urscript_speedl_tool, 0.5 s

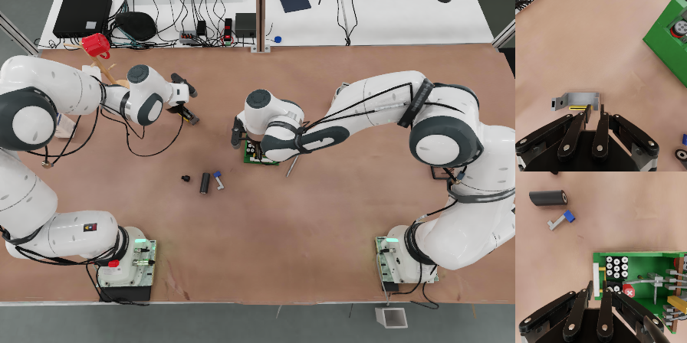R 0 971 444, 0 100 -1, 10 1 100, 24. L -309 972 622, 17 97 19, 74 0 -67, 24. Camera 1054, -1 94 35, 100 1 0

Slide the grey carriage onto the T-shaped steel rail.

speedl(in_tool([-0.001, -0.001, 0.000, 0.00, 0.00, 0.00]), a=5) # right
rq_move(188) # right
speedl(in_tool([0.000, 0.000, 0.000, 0.00, 0.00, 0.00]), a=5) # left
rq_move(185) # left
